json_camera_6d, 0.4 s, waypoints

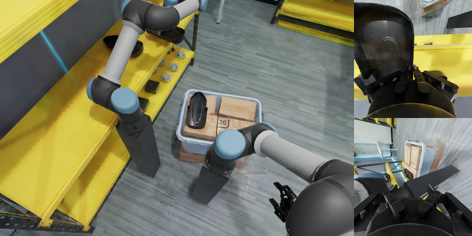R 415 317 899, -24 -40 88, -1 91 41, 85. L -108 -563 1436, -26 37 89, -46 76 -46, 7. Camera 1076, 0 -50 -87
{"right": {"position": [0.415, 0.317, 0.899], "rotation": [0.970, -0.091, 0.227, -0.011, 0.911, 0.413], "gripper": 0.085}, "left": {"position": [-0.108, -0.563, 1.436], "rotation": [0.846, 0.533, 0.029, -0.463, 0.760, -0.455], "gripper": 0.007}}

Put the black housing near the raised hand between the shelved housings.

{"right": {"position": [0.415, 0.318, 0.898], "rotation": [0.971, -0.086, 0.225, -0.016, 0.909, 0.416], "gripper": 0.085}, "left": {"position": [-0.261, -0.619, 1.479], "rotation": [0.866, 0.498, 0.050, -0.420, 0.778, -0.467], "gripper": 0.000}}
